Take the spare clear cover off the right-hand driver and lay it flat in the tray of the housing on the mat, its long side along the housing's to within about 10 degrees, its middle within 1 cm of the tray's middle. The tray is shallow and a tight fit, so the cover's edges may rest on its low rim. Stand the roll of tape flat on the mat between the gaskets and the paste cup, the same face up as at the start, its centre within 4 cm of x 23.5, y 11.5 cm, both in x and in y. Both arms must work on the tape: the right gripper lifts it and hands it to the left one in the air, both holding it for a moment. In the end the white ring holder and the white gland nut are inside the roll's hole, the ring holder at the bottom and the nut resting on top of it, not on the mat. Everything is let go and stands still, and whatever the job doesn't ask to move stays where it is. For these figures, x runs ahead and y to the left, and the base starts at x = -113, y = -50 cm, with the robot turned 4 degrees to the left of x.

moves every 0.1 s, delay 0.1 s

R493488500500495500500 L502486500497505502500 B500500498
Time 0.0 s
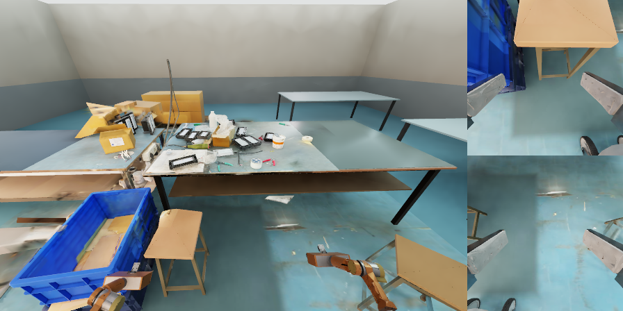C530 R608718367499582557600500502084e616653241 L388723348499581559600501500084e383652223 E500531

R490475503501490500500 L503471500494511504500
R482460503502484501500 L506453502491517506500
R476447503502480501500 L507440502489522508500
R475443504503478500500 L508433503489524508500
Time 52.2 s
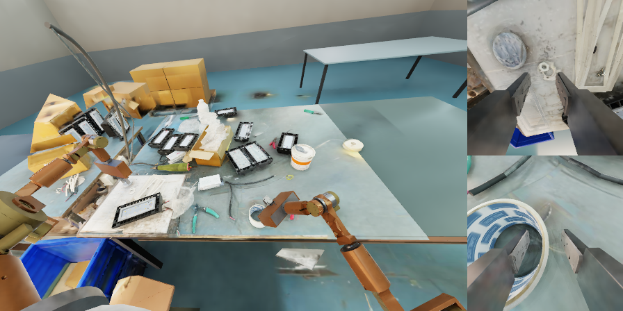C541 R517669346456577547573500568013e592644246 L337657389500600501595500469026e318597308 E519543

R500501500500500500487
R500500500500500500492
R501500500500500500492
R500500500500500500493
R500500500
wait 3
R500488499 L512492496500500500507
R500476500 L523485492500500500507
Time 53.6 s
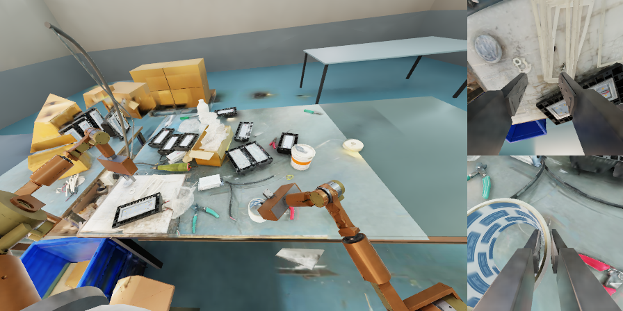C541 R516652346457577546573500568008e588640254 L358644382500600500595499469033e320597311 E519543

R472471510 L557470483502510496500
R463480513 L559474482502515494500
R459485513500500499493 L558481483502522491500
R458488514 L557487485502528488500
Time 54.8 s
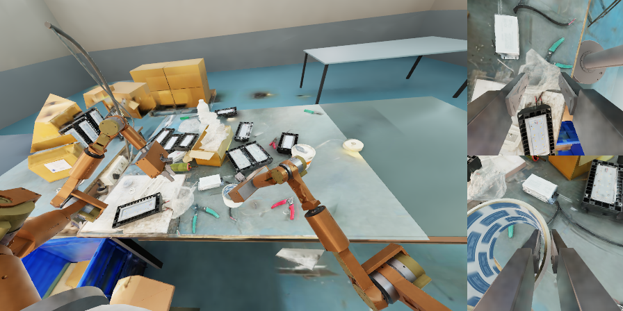C541 R491640355457577547573500568008e571627267 L428625362541590485507481402033e347610331 E519543

L550492486503529488500
L550492486502529488500
L551492486502528488500
L551492486503528488500
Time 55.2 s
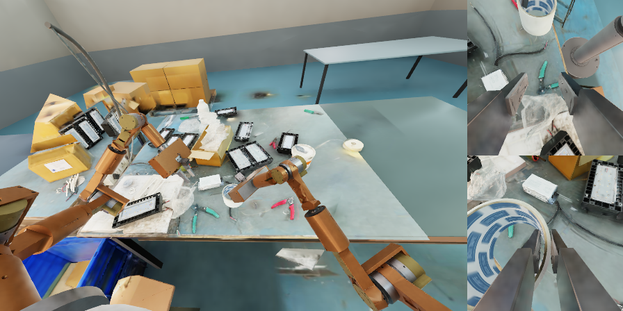C541 R491640355457577547573500568008e571627267 L449622356547583469461488409033e364614339 E519543

Re504499503 L549494486503528488500
Re504499503 L548495485502527489500
L538505484501518493500
L529515483501510496500
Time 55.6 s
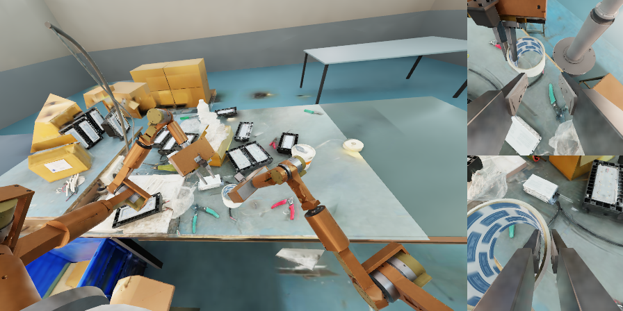C541 R491639354457577547573500568008e571627268 L469621350545577455429499429033e381617343 E519543

L520519485500505498500
L513519487
L506511493
L501503498
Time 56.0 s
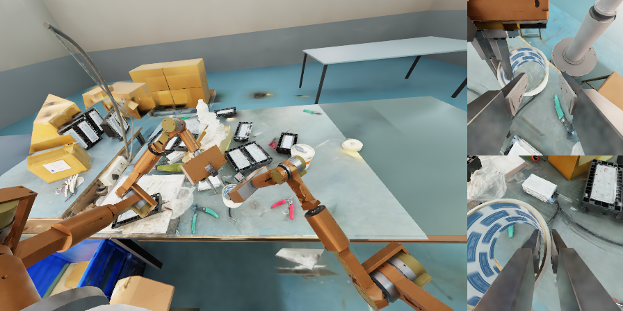C541 R491639355457577547573500568008e571627268 L475629345544576453427500432033e386620341 E519543

hold
hold
L503509494
L506518488
L507520486
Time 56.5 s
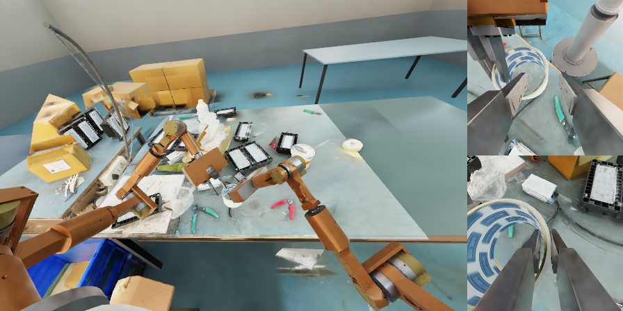C541 R491639355457577547573500568008e572627268 L476632343544576453427500432033e386622339 E519543

L508518487
L507516489
L507514491
L504507495
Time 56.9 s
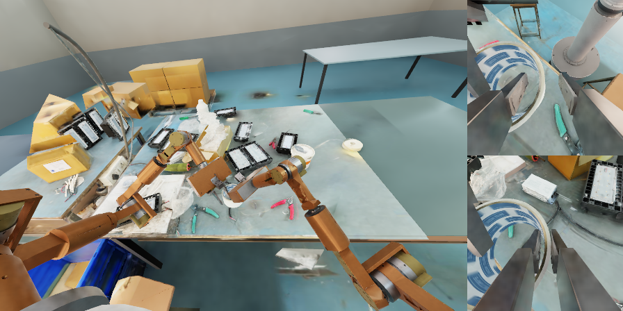C541 R491639355457577547573500568008e572627268 L479639338544576453427500432033e386626335 E519543

L501501499
L500500500500500500467
L500500500501500500467
L500500500501500499487
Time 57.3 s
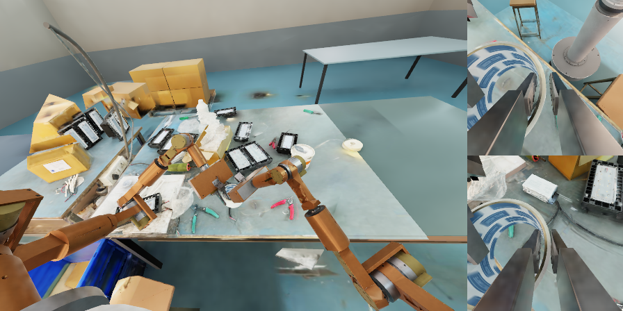C541 R490639354456577547573500569008e572627268 L480640337544577453427501432008e387627334 E519543

L500500500500500500492
L500500500500500500492
L500500500500500500492
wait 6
R500500500500501500523
R500500500500501500523
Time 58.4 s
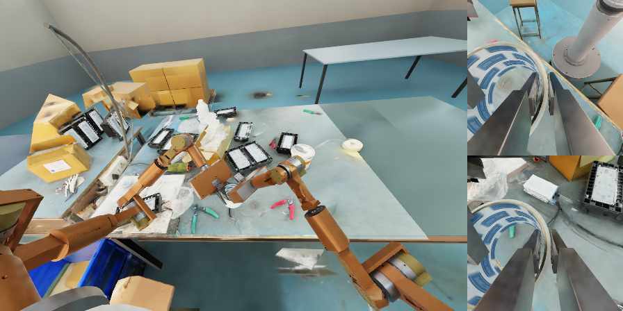C541 R490639355457577547574500567020e572627268 L480640337544576453427501432008e386627334 E519543

R500500500500499500509
hold
hold
hold
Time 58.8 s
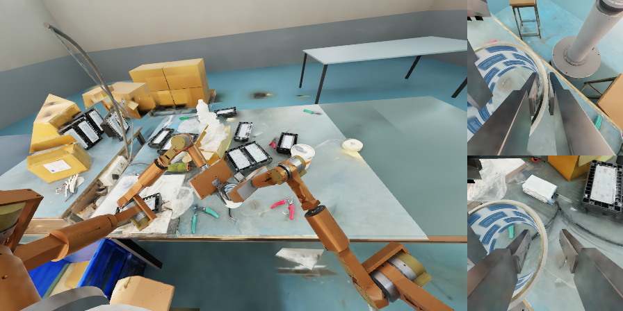C541 R491639354457577547573500568030e572627268 L480640337544576453427501432008e386627334 E519543

R505491494
R510482489
R514476485
R517472481
R521477477500500500540 L487500504500497500493
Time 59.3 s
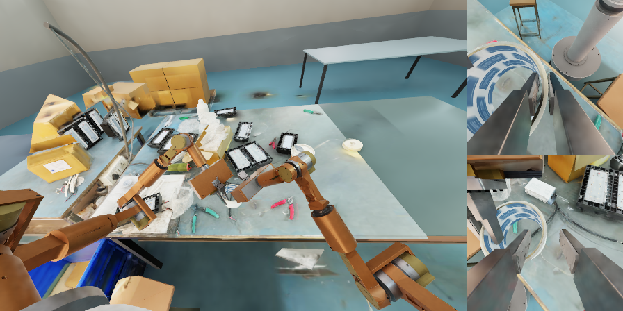C541 R497628347457577547573500568040e575628267 L479640337545576453427501432008e383627333 E519543

R524483474500500500540 L475500508500493500493
R526492472500500500533 L458501513500488500493
R526498471500500500514 L446501516500485500493
R527502471 L440502518500484500493
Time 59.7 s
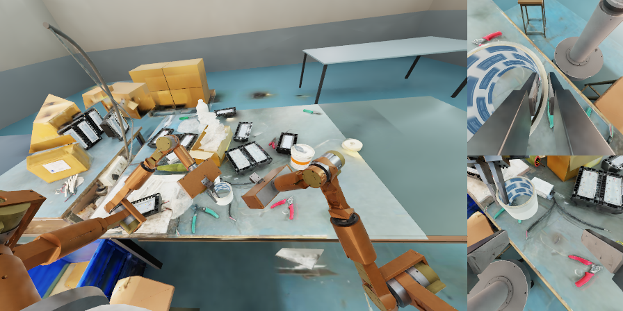C541 R509624335457577547573499568083e580632264 L460640343553576462441501419008e367627325 E519543

R527501471 L438502518500484500493
R521501477 L437501518500483501493
R516501483 L438501518499483501493
R508501491 L438502518499483500493
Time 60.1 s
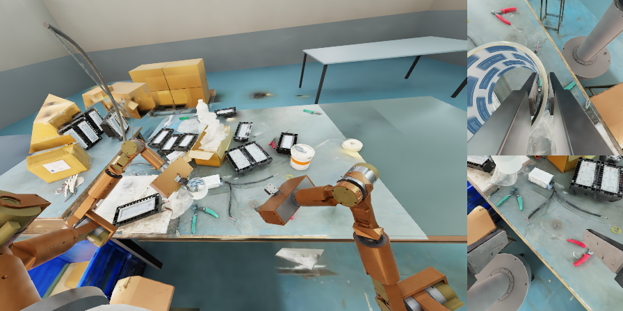C541 R517624326457577547573499568083e585636260 L434640352561576477463501407008e345624311 E519543

R501501498 L437502518500483500493
L437501518500483501493
L438501518499483501493
L438501518500484500493
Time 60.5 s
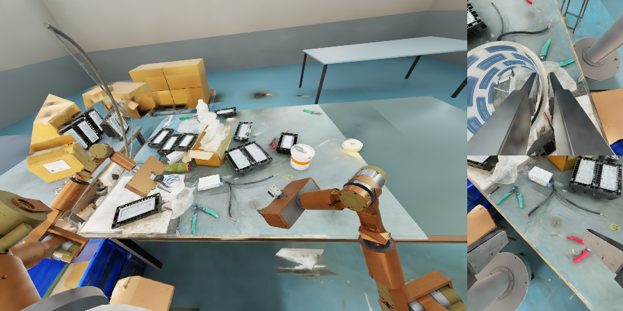C541 R517624326457577547573499568083e586637259 L410640359564576491485501401008e331620297 E519543

L438501517500484500493
L438501517499483500493
L438501518500483500493
L438501518500483501493
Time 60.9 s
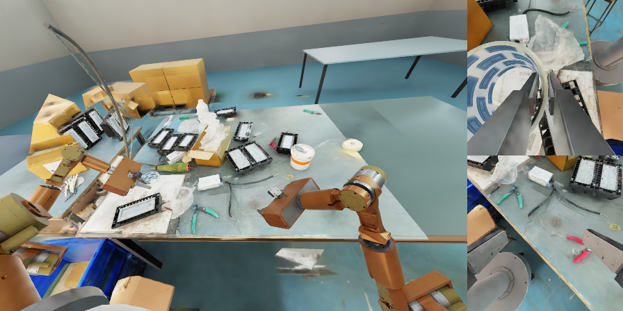C541 R517624326457577547573499568083e586637259 L383640367565575507511501401008e324616285 E519543

L438500518500483501493
L440502518500484500493
L441505517500484500493
L455514513500488500493
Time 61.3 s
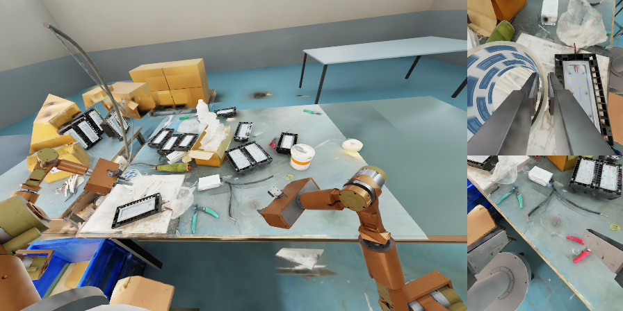C541 R517624326457577547573499568083e586637259 L357641374561576523535500406008e320614279 E519543

L468522509500492500493
L481528505500495500493
L490531502500497500493
L496528501
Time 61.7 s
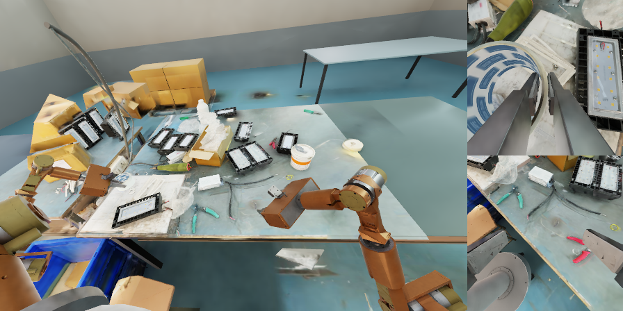C541 R517624326457577547573499568083e586637259 L346652377558576528543501410008e321616277 E519543

L500524500
L501513500
L500503500
hold
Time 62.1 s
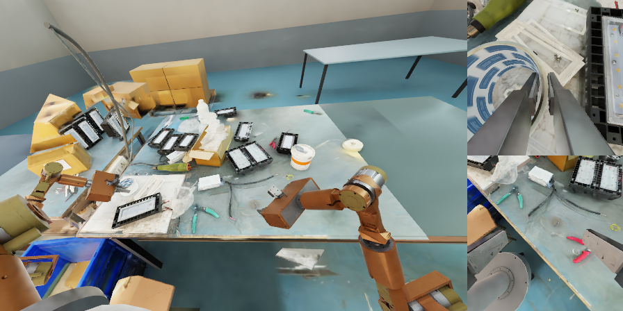C541 R517624326457577547573499568083e586637259 L346660377558576528544500410008e324619276 E519543

hold
hold
L500506502
L500512504502500501493
L501512503
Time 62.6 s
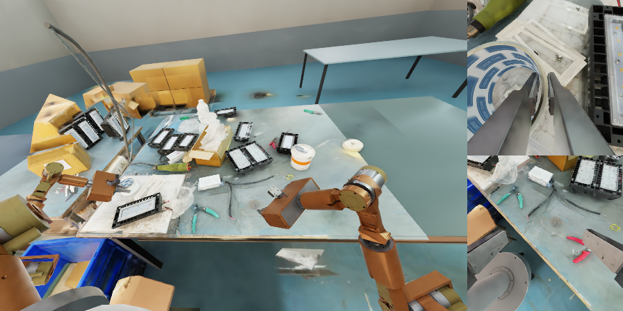C541 R517624326457577547573499568083e586637259 L346661378557576530544502410008e324619276 E519543

L501511501502500500493
L500509500
L500509500
L500505500
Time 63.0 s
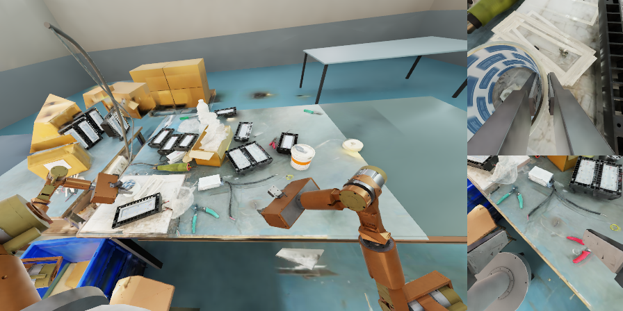C541 R517624326457577547573499568083e586637259 L346665378557576531543504410008e326621276 E519543

hold
L500500500500500500521
L500500500500500500521
L500500500500500500508
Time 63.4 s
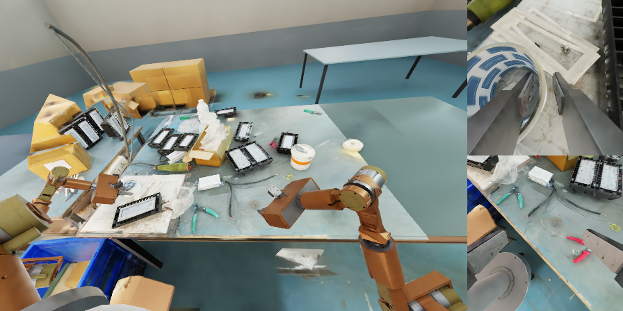C541 R517624326457577547573499568083e586637259 L346666378557576531544504410028e326621276 E519543

hold
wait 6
L499489500
L498478499
L497472498499500500540
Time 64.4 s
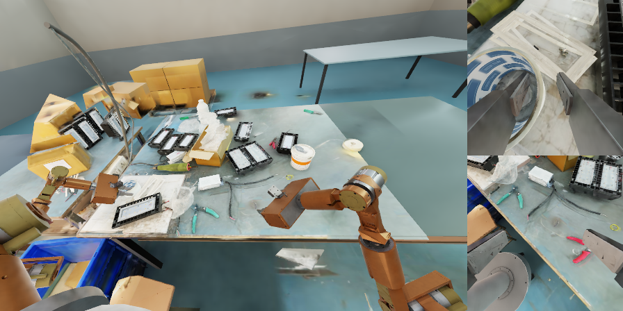C541 R517624326457577547573499568083e586637259 L346662378558576531543504410028e325620276 E519543

L496468498500500500540
L492464497500500500535
L489463494500500500515
L490470495
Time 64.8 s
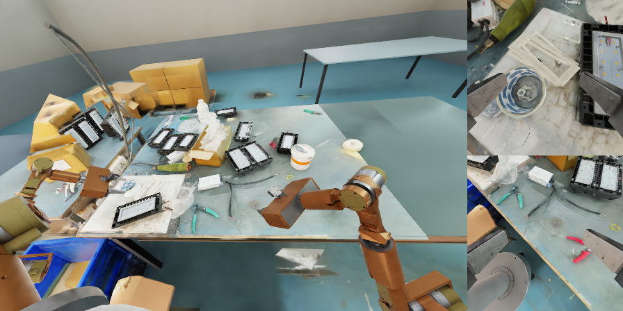C541 R517624326457577547573499568083e586637259 L343647377558575531543503410083e321615276 E519543

L492478496
L496489498
L499497500
hold
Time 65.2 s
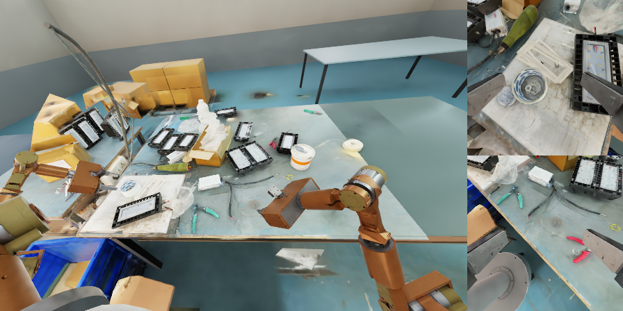C541 R517624326457577547573499568083e586637259 L341640376558576531543504410083e318612276 E519543

hold
hold
hold
hold
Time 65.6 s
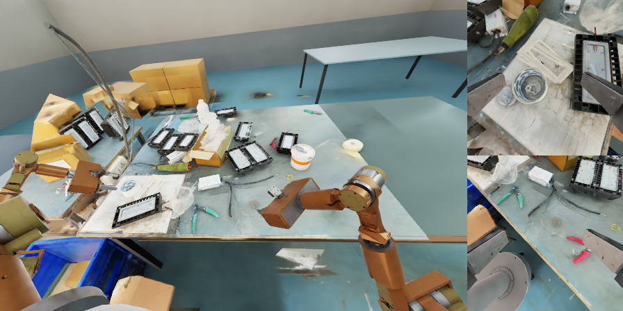C541 R517624326457577547573499568083e586637259 L341640376558576531543504410083e318612276 E519543

hold
hold
hold
hold
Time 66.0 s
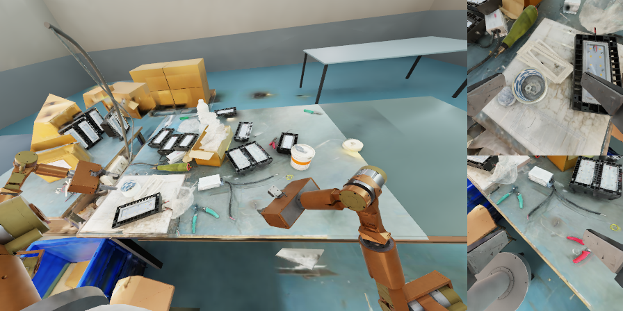C541 R517624326457577547573499568083e586637259 L341640376558576531543504410083e318612276 E519543

hold
hold
hold
hold
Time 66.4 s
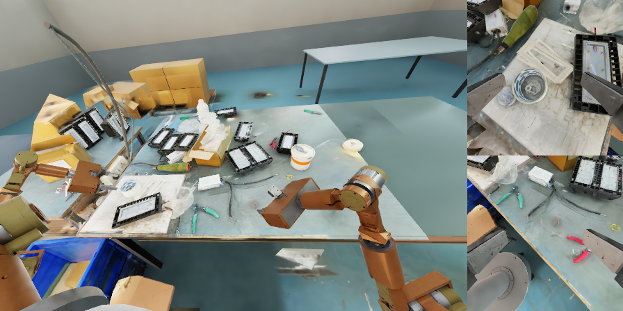C541 R517624326457577547573499568083e586637259 L341640376558576531543504410083e318612276 E519543

done
